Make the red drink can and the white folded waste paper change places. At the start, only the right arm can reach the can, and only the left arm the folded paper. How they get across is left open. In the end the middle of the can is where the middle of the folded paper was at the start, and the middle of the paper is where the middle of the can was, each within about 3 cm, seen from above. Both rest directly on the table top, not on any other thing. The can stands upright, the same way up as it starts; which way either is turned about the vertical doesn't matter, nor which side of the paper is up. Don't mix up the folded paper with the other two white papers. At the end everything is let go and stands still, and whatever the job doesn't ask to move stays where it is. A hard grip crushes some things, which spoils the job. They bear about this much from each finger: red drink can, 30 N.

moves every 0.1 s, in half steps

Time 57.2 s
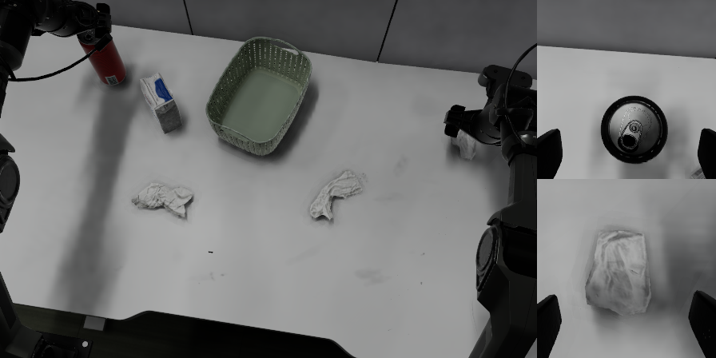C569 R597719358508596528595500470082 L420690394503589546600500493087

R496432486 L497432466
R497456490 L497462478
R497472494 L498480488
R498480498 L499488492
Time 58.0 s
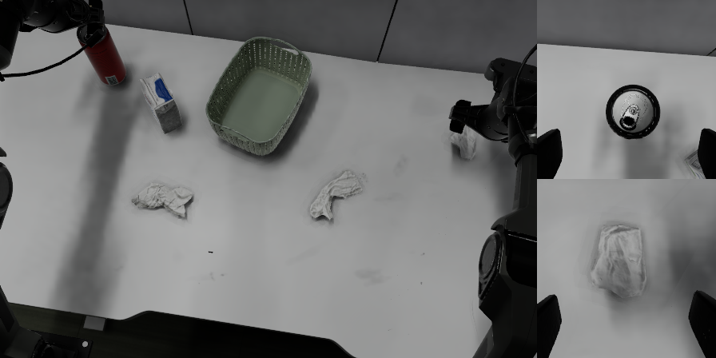C569 R596713357508596528595500470082 L420684391503589545600500493087

R500494502 L500492498
L500496500
hold
hold
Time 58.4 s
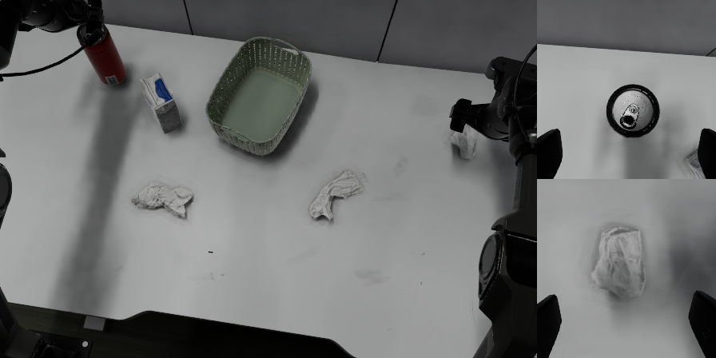C569 R596712357509596528595500470082 L420683391503589545600500493087

hold
hold
hold
hold
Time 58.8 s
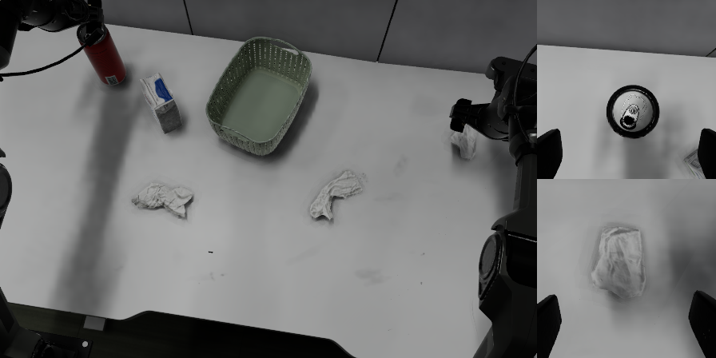C569 R596712357509596528595500470082 L420683391503589546600500493087

hold
hold
hold
hold
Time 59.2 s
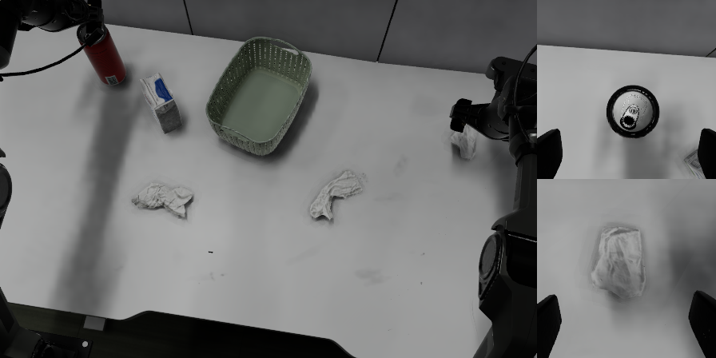C569 R596712357509596528595500470082 L420683391503589546600500493087

hold
hold
hold
hold
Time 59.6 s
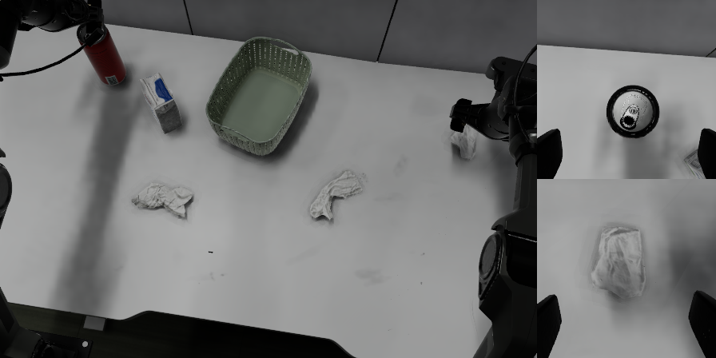C569 R596712357509596528595500470082 L420683391503589546600500493087

done
